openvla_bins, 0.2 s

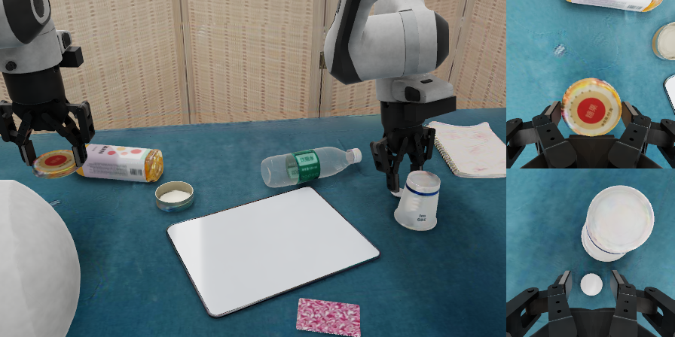R 283 20 877, 13 94 30, -89 25 -39, 46. L -313 -16 743, 1 85 53, 100 2 -4, 70. Camera 522, 0 -85 -53

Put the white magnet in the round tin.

128 132 130 128 128 127 137 128 128 128 128 128 128 90
